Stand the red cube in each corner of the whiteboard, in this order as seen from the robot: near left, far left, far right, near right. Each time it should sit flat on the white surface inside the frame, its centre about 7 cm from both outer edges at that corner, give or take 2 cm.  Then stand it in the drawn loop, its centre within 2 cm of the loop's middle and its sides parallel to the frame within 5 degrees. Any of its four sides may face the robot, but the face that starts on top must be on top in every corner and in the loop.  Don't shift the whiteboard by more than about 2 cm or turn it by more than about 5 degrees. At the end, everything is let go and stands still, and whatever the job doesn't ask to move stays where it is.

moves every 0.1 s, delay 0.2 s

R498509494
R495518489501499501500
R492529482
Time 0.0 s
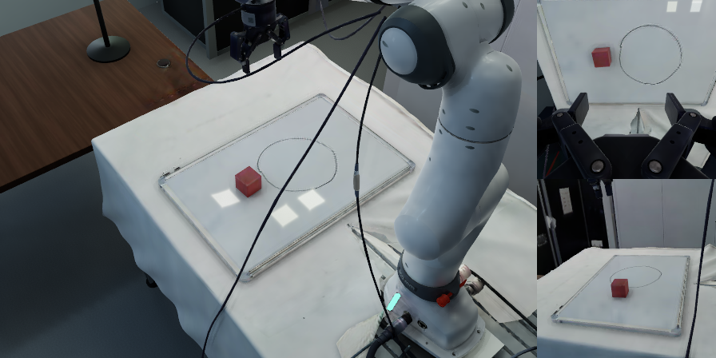C549 R494704511505599489580502560088e562617423

R490536477503498502500
R490539473503499502500
R491538472503499502500
R493536472503500502500
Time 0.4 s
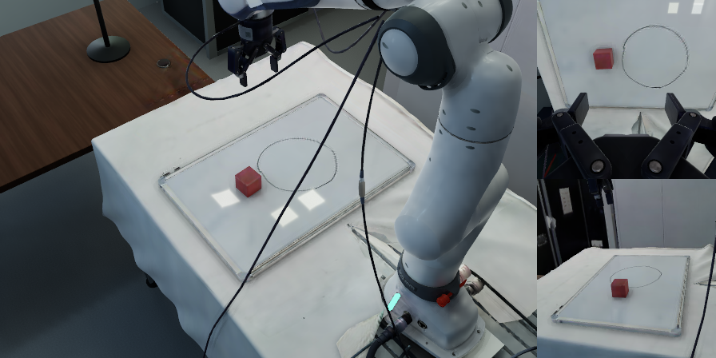C549 R492712507505599490578502562088e561617422

R494534473503500502500
R495534474504500502500
R495534475504500502500
R496535477504500502500
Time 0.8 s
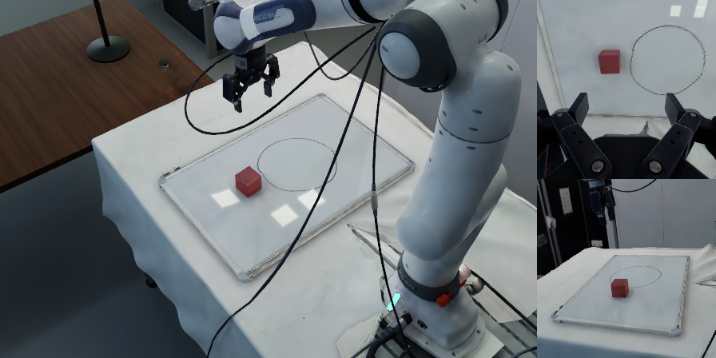C549 R488726501504600492577502564088e560617422

R496536478504500502500
R496538481504500502500
R496540483503500501500
R496542486503500501500
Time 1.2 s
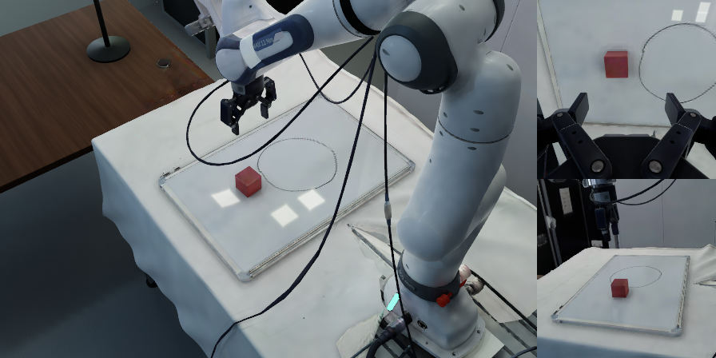C549 R486737494503600494576502565088e559617421

R496541489503500501500
R496532493
R496527496
R497522497503500501500
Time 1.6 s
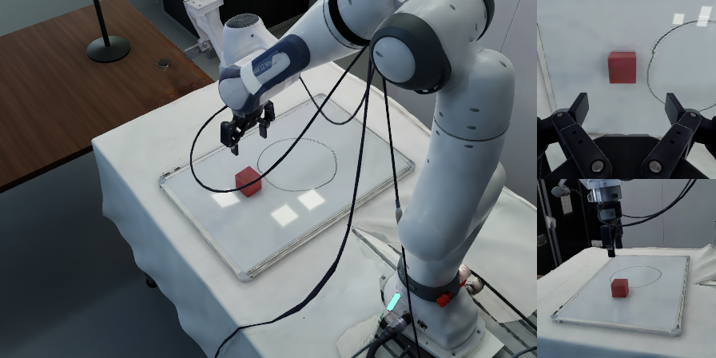C549 R486749490501600496575502566088e557619422

R496519498
R497517498
R498511498
R498509499
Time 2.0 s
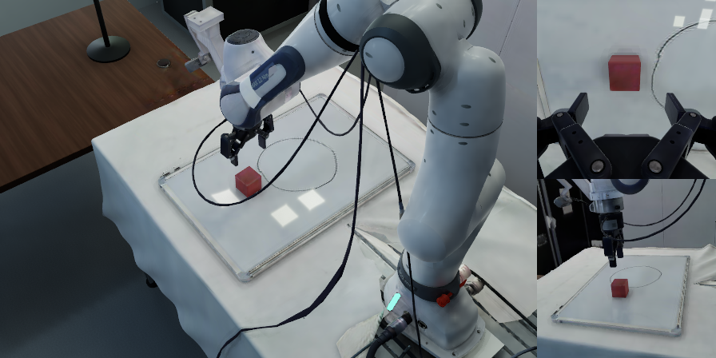C549 R485756489501600497575501566088e554620425

R498508500
R498509500
R498510499503500500500
R498511499
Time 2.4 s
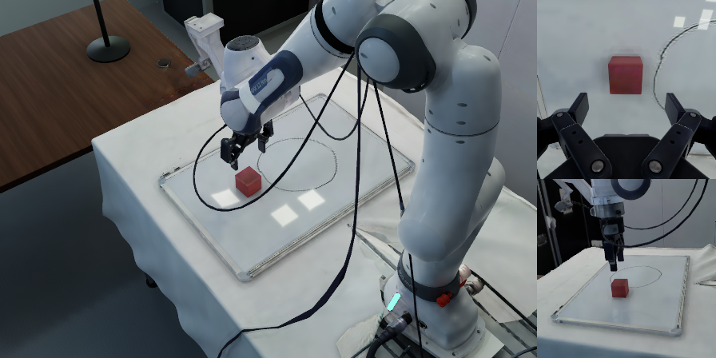C549 R485759488501600497575501567088e552621426

R499509498
R499506499
R499503500
hold
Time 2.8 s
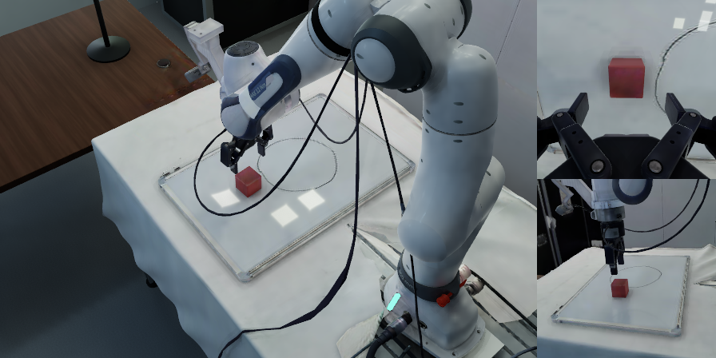C549 R485762488501600498574501567088e551622427

hold
hold
hold
hold
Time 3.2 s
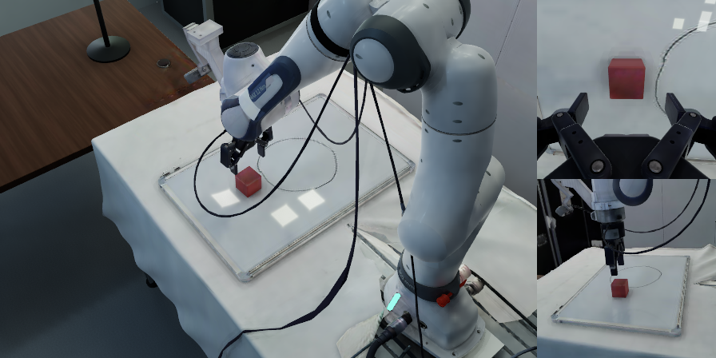C549 R484762488501600499574500567088e551622427

hold
hold
hold
hold
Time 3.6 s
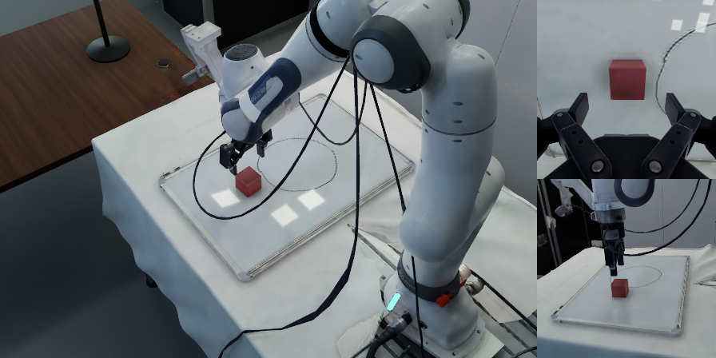C549 R484763488501600500575500567088e550622427

R501509501
R501519501
R501528501
R501531501
R501528501
R500524502
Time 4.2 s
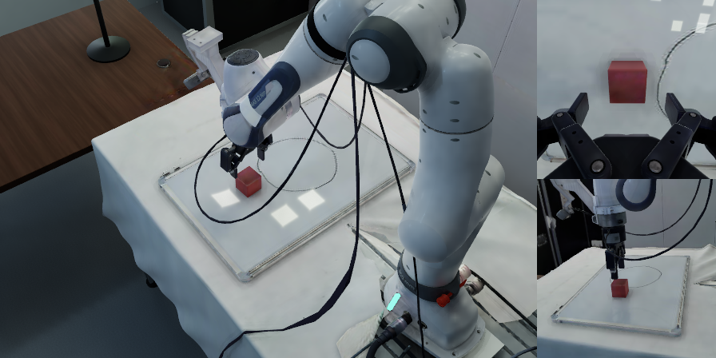C549 R484767488500600500575500567088e549623428

R499518502
R498514503
R498511503
R497508503
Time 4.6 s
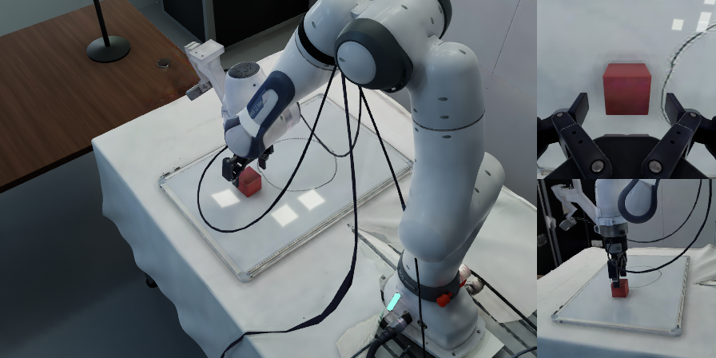C549 R485774487501600500575499567088e545626431

R497508503
R497509503
R497509503
R497509503
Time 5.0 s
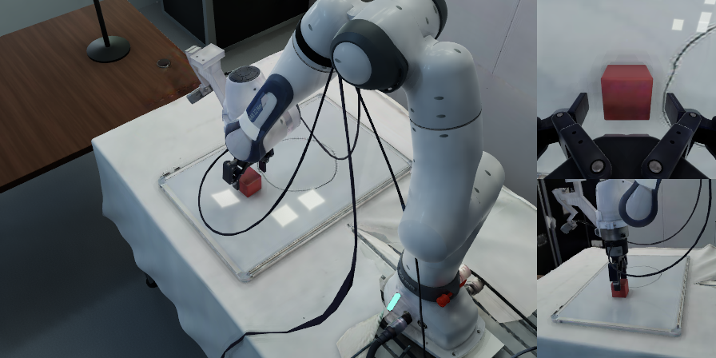C549 R485776487501600500574499567088e544627432

R497507503
R497504504
R496502504
R496501504
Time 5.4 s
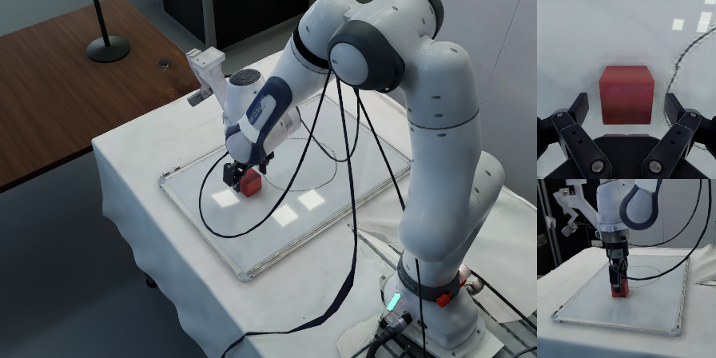C549 R485778487501600500574499567088e543628433

R497501504
R498502503
R499502501
hold
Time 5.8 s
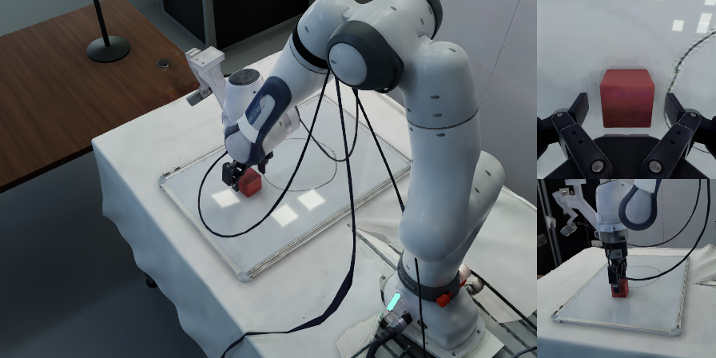C549 R484778488500600500574499567088e543628433

hold
hold
R501498499
R501498499
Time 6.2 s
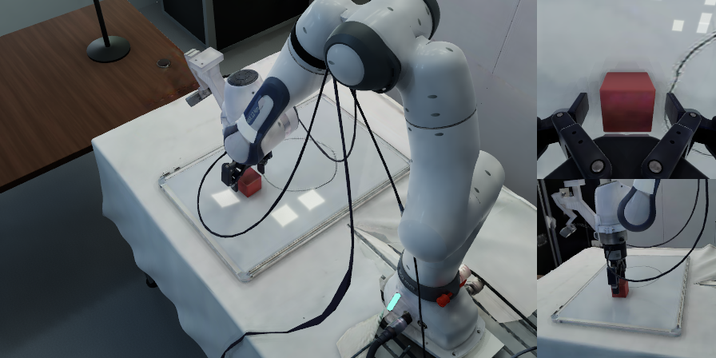C549 R484779488501600500574499567088e542629434

R501498499
R502498499
R501498499
R501498499
R501498499
hold
R501498499500500501460
R500498499500500501460
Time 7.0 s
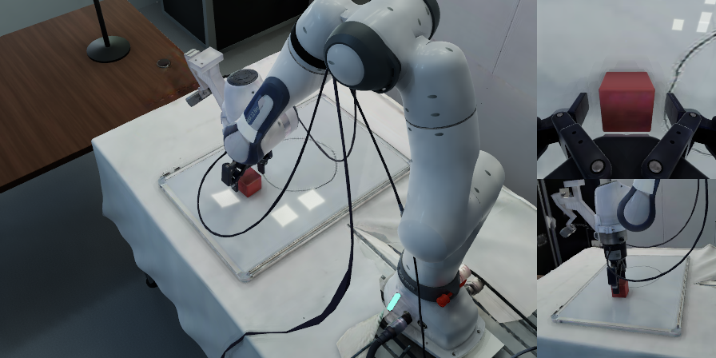C549 R484779488501600500575499567088e542629434

R500498499500500501460
R500498499500500501460
R500498499500500501460
R500498499500500501460
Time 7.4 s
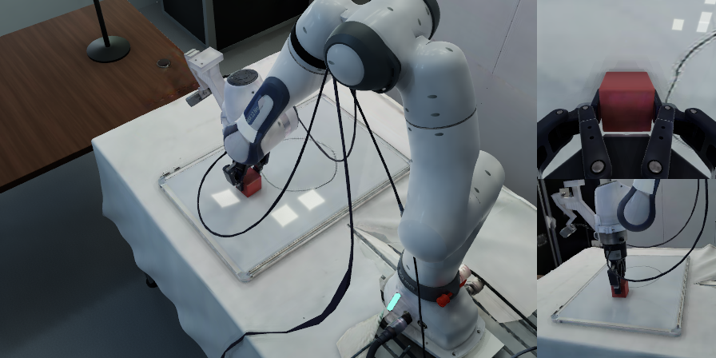C549 R484779488501600500575499567053e542629434

R500498499500500501460
R500499499500500501460
hold
hold
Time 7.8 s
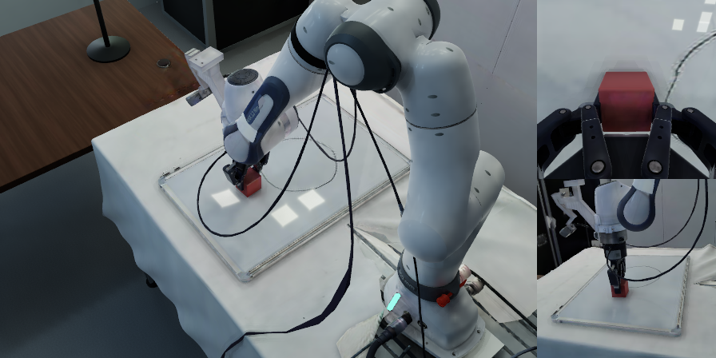C549 R484779488501600500575499566051e542629434

R501500498
hold
R500493498
R500485498
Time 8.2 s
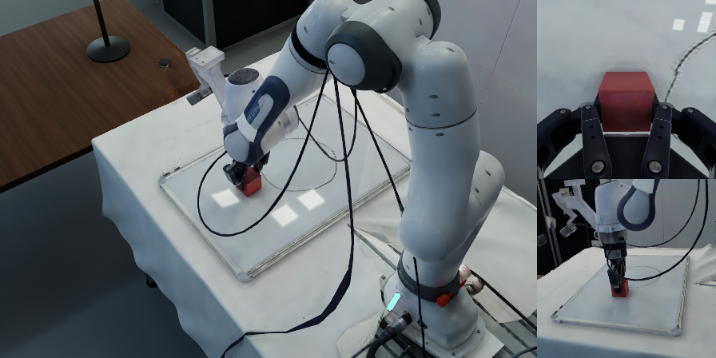C549 R484779488500600500575500566051e543628434

R500476489
R501469479500501500490
R503472465
R503478455499503499490
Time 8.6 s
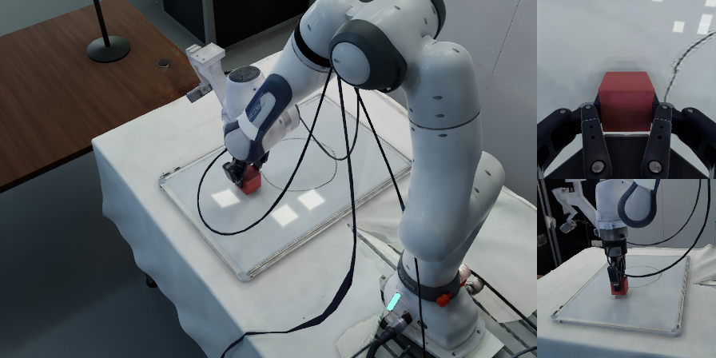C549 R484775487499600501574500567051e545627432

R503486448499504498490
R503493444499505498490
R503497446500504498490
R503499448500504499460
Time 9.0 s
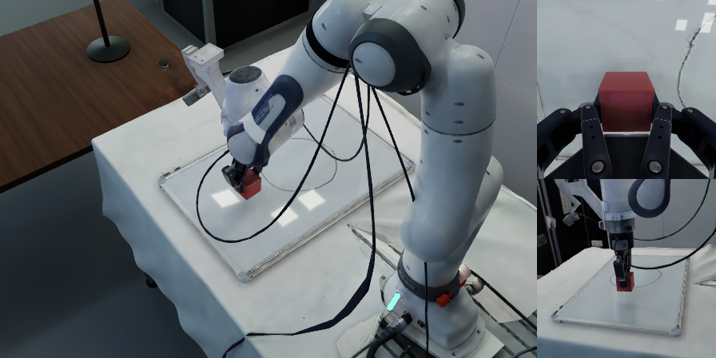C549 R484769476499600500575501567050e550622425

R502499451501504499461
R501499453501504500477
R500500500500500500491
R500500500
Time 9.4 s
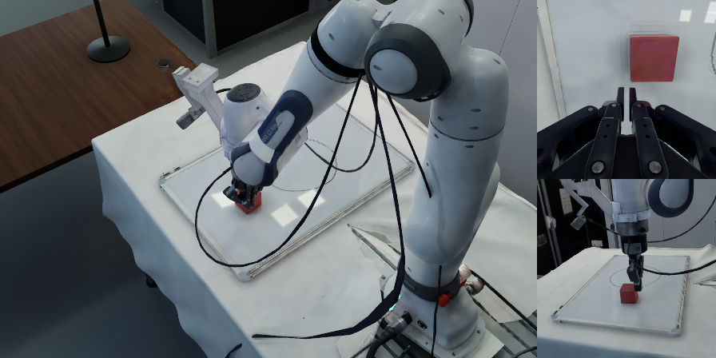C549 R485769460500600499576501565005e552619419

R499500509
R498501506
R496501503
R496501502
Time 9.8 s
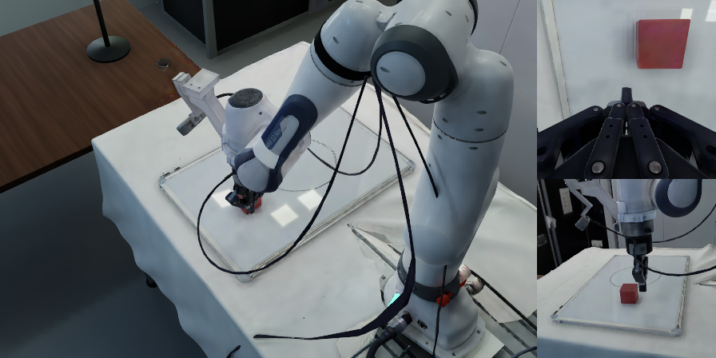C549 R486769458500600498576501565000e554618417

R496501502
R496490504500501500540
R495480506500501500540
R495477515500501500540
R497477522500501499540
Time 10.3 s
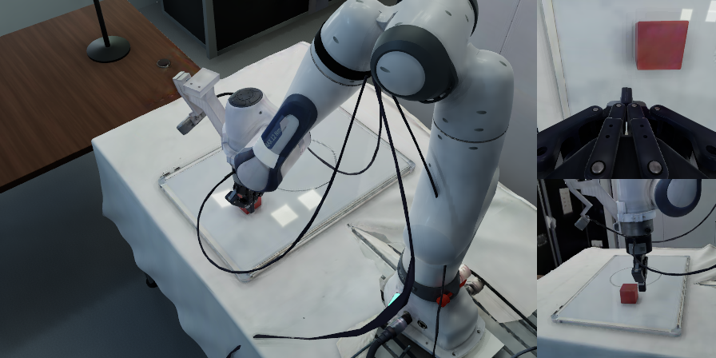C549 R486768458500600499576501565007e554618417

R499482519500501499540
R500490520500501498540
R501496519500500498535
R501499519499500498522
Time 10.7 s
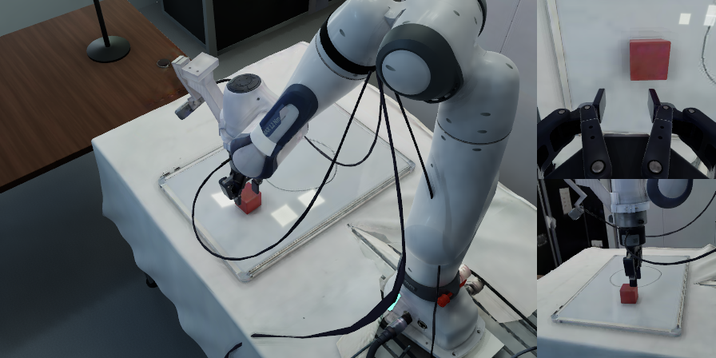C549 R484763464498600500577501564059e556617417

R501501519499500498510
R501503515
R500505513499500497500
R499507511499500497500
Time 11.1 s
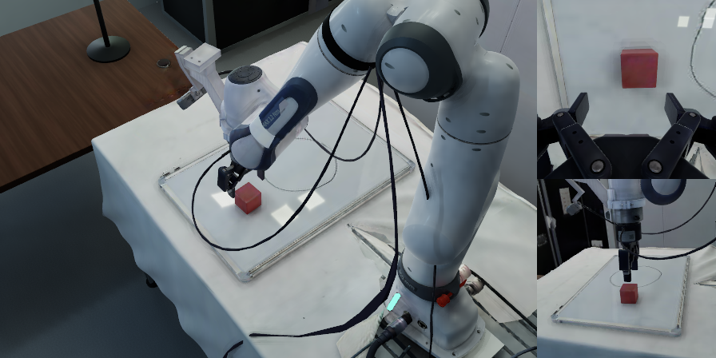C549 R484761468498600501577501564088e556617417

R499508512499500497500
R499508513499500497500
R499508515499500497500
R500507513499500497500
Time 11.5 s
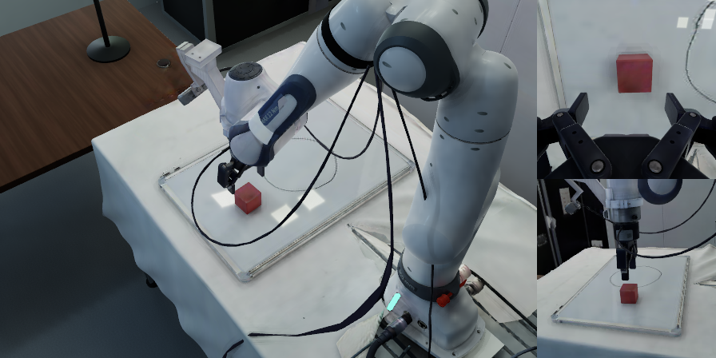C549 R484761471497600501577501563088e556618418

R500507510499500497500
R500507507499500497500
R501506505499499497500
R501506504499499497500
